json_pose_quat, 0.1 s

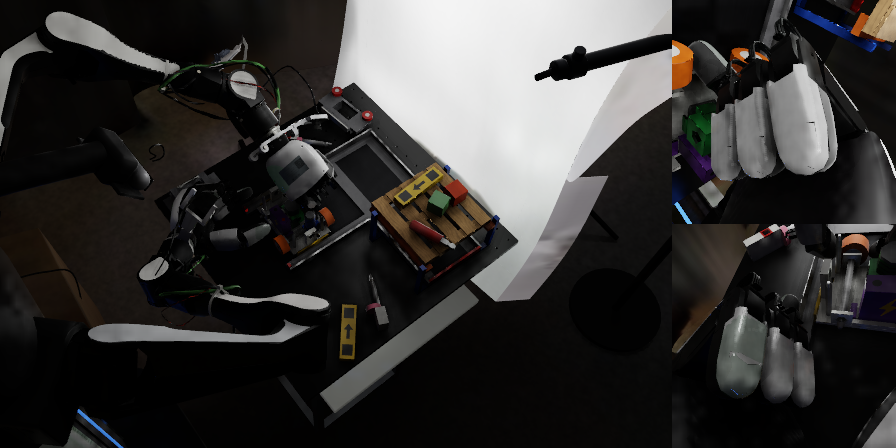R 345 64 67, 81 -39 -43, -29 -92 26, 87, tips 32 127 72, 34 14 80, 23 74 6, 39 72 -7, 54 70 -20. L 463 53 28, -13 6 -99, -7 -100 -5, 36, tips 35 -104 75, 36 -43 78, 19 -74 13, 34 -73 -1, 48 -73 -14. Camera 27 -540 1142, 33 39 -86, 76 -65 0
{"right": {"position": [0.345, 0.064, 0.067], "rotation": [0.192, 0.845, -0.061, 0.496], "gripper": 0.087, "thumb": [0.032, 0.127, 0.072], "index": [0.034, 0.014, 0.080], "middle": [0.023, 0.074, 0.006], "ring": [0.039, 0.072, -0.007], "little": [0.054, 0.070, -0.020]}, "left": {"position": [0.463, 0.053, 0.028], "rotation": [0.029, -0.997, 0.034, 0.066], "gripper": 0.036, "thumb": [0.035, -0.104, 0.075], "index": [0.036, -0.043, 0.078], "middle": [0.019, -0.074, 0.013], "ring": [0.034, -0.073, -0.001], "little": [0.048, -0.073, -0.014]}}

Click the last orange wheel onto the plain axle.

{"right": {"gripper": 0.089}, "left": {"position": [0.465, 0.053, 0.029], "rotation": [0.028, -0.997, 0.033, 0.064], "gripper": 0.042}}
